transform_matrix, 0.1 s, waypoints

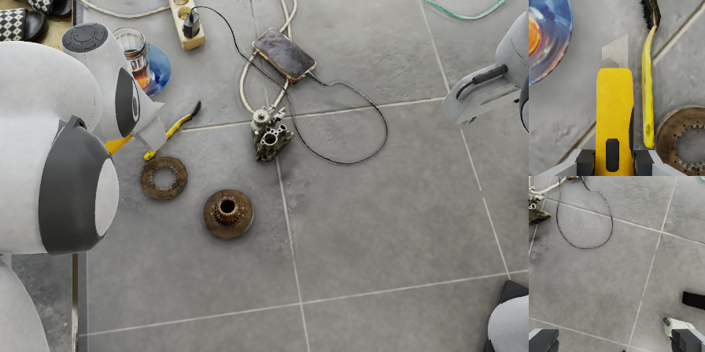R 325 -308 324, 0 0 -100, 22 -97 0, 78. L 534 276 75, -2 0 -100, -79 -62 2, 25. Camera 4 106 994, 38 -7 -92, -19 -98 0
right matrix: 0.974 0.225 0.004 0.325 0.225 -0.974 -0.001 -0.308 0.004 0.002 -1.000 0.324; gripper: 0.078
left matrix: 0.616 -0.788 -0.018 0.534 -0.788 -0.616 -0.002 0.276 -0.009 0.015 -1.000 0.075; gripper: 0.025

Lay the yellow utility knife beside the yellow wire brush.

right matrix: 0.976 0.220 -0.003 0.326 0.220 -0.976 0.002 -0.308 -0.002 -0.002 -1.000 0.324
left matrix: 0.619 -0.786 0.003 0.549 -0.786 -0.619 0.000 0.279 0.002 -0.002 -1.000 0.042; gripper: 0.000
